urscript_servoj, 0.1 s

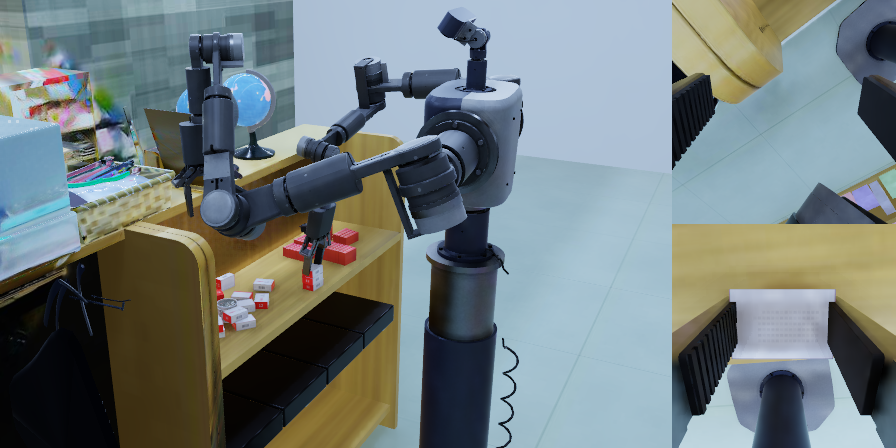R joints -5 92 -12 -79 76 79 95, 439 -86 61, 20 -4 -98, -18 -98 1, 45. L joints -157 -77 117 -102 -70 148 -23, 462 385 371, -2 -1 -100, -68 -73 2, 74. Camera -329 1657 883, 35 -87 -34, -93 -37 0
servoj([-0.0803, 1.6111, -0.2080, -1.3850, 1.3185, 1.3740, 1.6606]) # right
rq_move(101) # right
servoj([-2.7463, -1.3355, 2.0375, -1.7835, -1.2299, 2.5835, -0.3939]) # left
rq_move(2) # left

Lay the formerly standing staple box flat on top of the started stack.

servoj([-0.0762, 1.6113, -0.2057, -1.3859, 1.3217, 1.3782, 1.6674]) # right
rq_move(42) # right
